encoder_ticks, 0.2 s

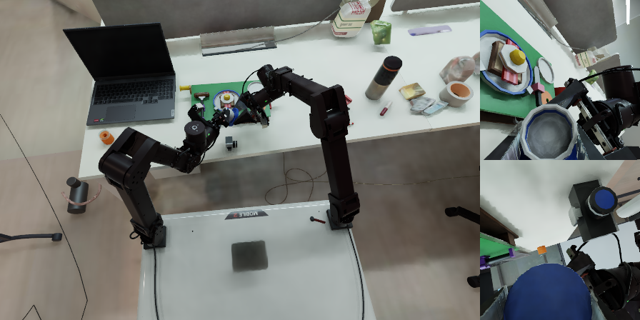R joints 20 130 106 -54 -59 123, 389 5 103, -22 84 -49, -94 -6 33, 70. L joints -36 102 35 57 -2 -57, 386 44 121, 82 -54 -19, -14 -51 85, 46. Camera -198 31 886, 46 -3 -89, -10 -100 -2
2275,3533,3251,1438,1373,3451,70,1642,3210,2447,2694,2025,1394,46

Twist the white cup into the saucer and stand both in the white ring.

2273,3535,3249,1428,1362,3452,28,1644,3210,2445,2695,2039,1400,1
